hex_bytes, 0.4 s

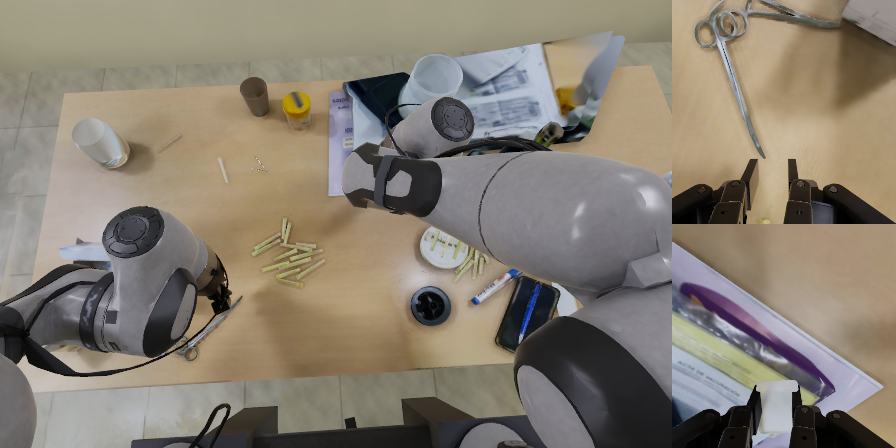R 92 785 394, -21 94 25, -77 0 -64, 28. L -232 761 112, 0 100 -4, -46 3 89, 28. Camera 839, 0 95 31, 100 0 0

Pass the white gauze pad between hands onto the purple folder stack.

81980883F80780180DFFD9BB6EC8B481788E63DAD8
